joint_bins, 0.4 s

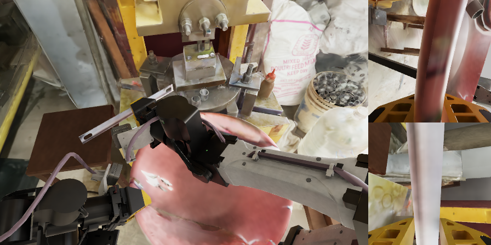R joints 56 88 52 22 4 -80, 275 114 940, 59 77 -23, 27 8 96, 21. L joints -68 17 20 -35 0 -91, 84 78 848, 34 -78 -53, 22 -48 85, 15. Camera -34 -43 1351, 56 8 -82, 7 -100 -4

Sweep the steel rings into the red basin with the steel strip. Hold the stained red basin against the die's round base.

107 110 113 123 99 121 0 128 128 128 128 128 128 0
